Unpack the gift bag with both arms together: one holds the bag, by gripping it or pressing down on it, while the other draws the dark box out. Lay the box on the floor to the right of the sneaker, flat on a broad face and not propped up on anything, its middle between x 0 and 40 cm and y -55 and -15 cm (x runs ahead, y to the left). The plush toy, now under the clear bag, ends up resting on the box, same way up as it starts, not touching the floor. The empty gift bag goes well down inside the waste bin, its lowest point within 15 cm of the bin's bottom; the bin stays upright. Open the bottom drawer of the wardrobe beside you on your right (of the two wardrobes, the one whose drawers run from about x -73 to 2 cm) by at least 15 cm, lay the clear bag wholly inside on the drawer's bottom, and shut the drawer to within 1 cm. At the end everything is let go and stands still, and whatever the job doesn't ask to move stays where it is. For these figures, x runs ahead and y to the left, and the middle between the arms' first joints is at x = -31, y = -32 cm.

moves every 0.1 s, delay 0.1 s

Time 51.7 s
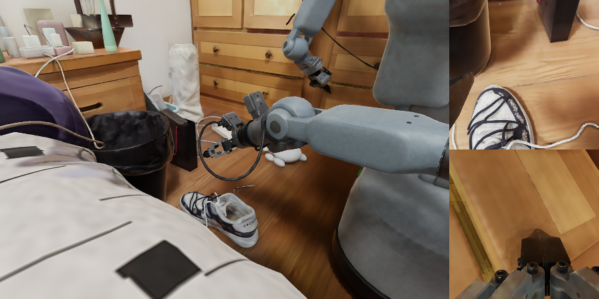C530 R627578523569570519432572483000e603443503 L491592404443558558571499570101e589534294

hold
R502500501
R504500504
R504500504
R505500505
R505500505
R504500504
R504500505
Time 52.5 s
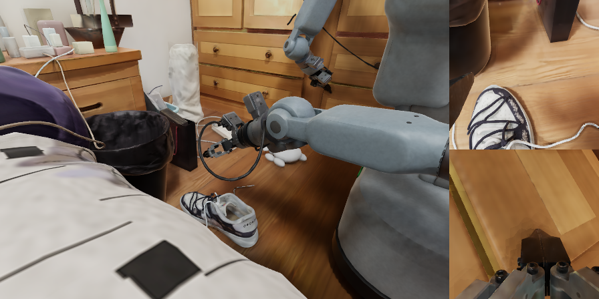C530 R628578525569570519432571483000e604443503 L491592404443558558571499570101e589534294

R506500507
R506499507
R500500500500500500500
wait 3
R489500491
R478500481500501501500
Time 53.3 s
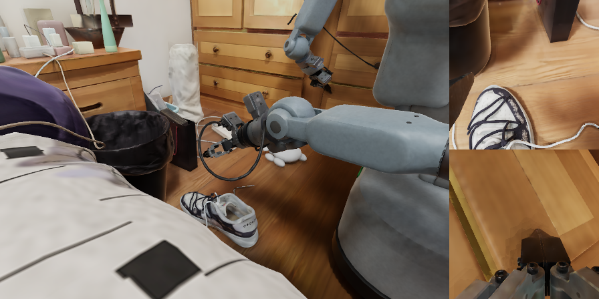C530 R628578525569570519432572483000e603443503 L491592404443558558571499570101e589533294

R468503473
R479502482
R479505482499503504540 Le492497494
R474507478500506507540 Le491497493
R470507478500506509540
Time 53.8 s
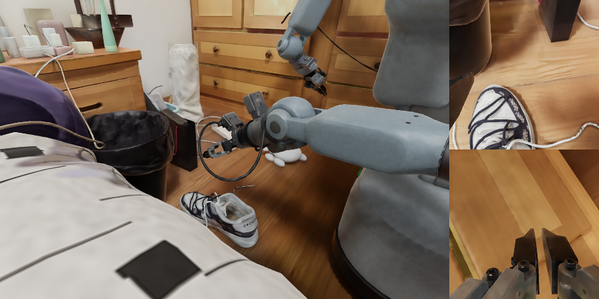C530 R616580515566574515428568487027e600443501 L491592403443558558571499570101e587533293

R469507477499507510540
R468507476499509511540
R471507479499508510540
R471507479500508510533
R469508477500509511520 Le491497494
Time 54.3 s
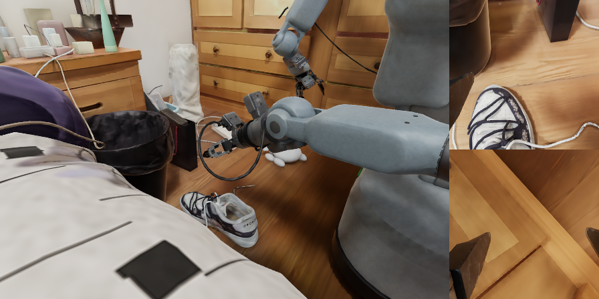C530 R602584505554584507416555500091e602442502 L491592404443558558571499570101e586533292

R470506478499507510508 Le491497494
R471506478499507510500
R468507476500509511500e511504506
R471506478500508510500e511505506
R472507475499508510500
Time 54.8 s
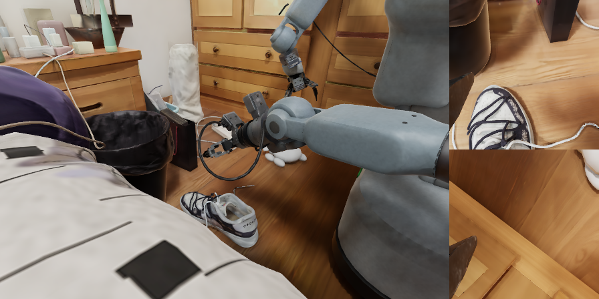C530 R587587496539592501409539514100e605443504 L491592404443558558571499570101e584532291

R470508474499508511500 Le491497494
R473507476499507510500 Le491497494
R473506476499508510500
R470507475499509510500
R473506476499507509500
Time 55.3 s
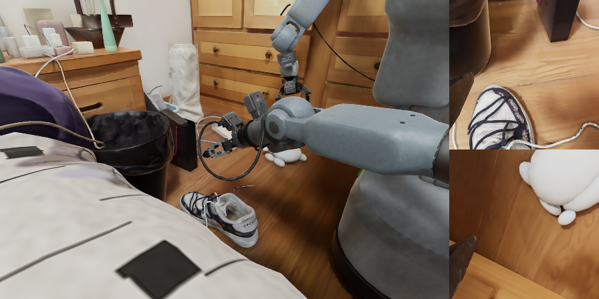C530 R573591486522597497407522529100e608446506 L491592404443558558571499570101e582531289

R473506476499507510500e507512505
R471507475499509511500e508514506 Le491497495
R473506476498508510500 Le491497494
R471505478498507509500
R467505481498509510500
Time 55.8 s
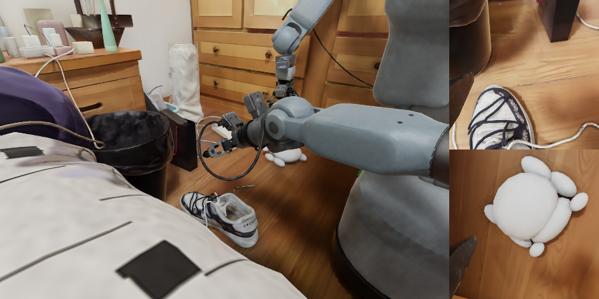C530 R559594477505600495409506542100e611452508 L491592404443558558571499570101e581531288

R470505483498508509500
R470505487498508509500
R464504490497509510500e494509499
R466503492497508509500e492506498 Le491497495
R466503497497507508500 Le490496495
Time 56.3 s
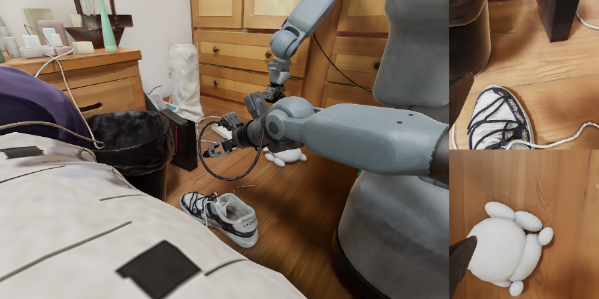C530 R542596473487599493417494556100e611458508 L491592403443558558571499570101e580531288

R464504498496508509500
R460503501496509510500
R461502501495509509500
R461502502495508509500e494514498
R460502503495508509500e493514497
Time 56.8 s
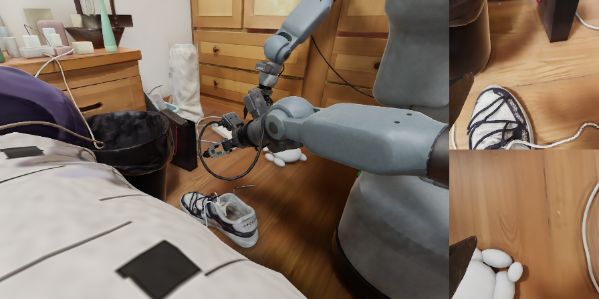C530 R522598475470595488429486569100e609466508 L491592404443558558571499570101e578530287

R475501501497505505500 Le491497496
R474501501497506506500 Le491496495
R465501500496508508500
R463501500495508509500
R462500499495510511500
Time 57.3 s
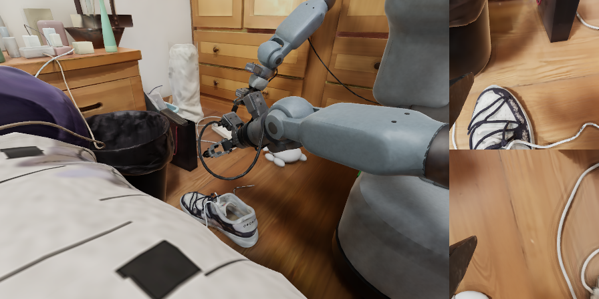C530 R509598476458590487439483577100e608472507 L491592404443558558571499570101e576529286

R461501498495512512500
R476501494496507508500
R481499491496508508500 Le492497496
R477496491495512512500 Le491497496
R482497485494511512500e512527498 L493494512500499500473
